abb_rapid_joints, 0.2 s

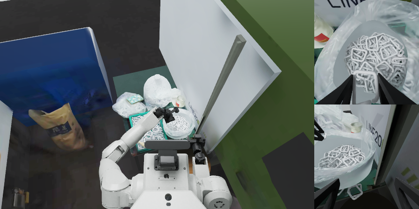R joints 31 -4 -2 125 -5 -26 0, 442 -244 164, 92 1 -38, 1 -100 -1, 89. L joints 35 21 -51 -87 5 50 42, 608 -90 155, 23 -56 -80, -94 -34 -3, 40. Camera -113 44 1509, 53 0 -85, 0 -100 1
T_ROB_R: MoveAbsJ [31.1,-4.3,-2.4,125.2,-5.1,-26.4,0.3], vmax, fine, tool0;
T_ROB_R: g_MoveTo 89.3;
T_ROB_L: MoveAbsJ [35.2,20.5,-50.8,-86.8,4.8,50.5,41.8], vmax, fine, tool0;
T_ROB_L: g_MoveTo 39.8;

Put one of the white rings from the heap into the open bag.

T_ROB_L: MoveAbsJ [39.1,15.6,-54.6,-80.3,3.7,46.2,43.4], vmax, fine, tool0;
T_ROB_L: g_MoveTo 26.7;
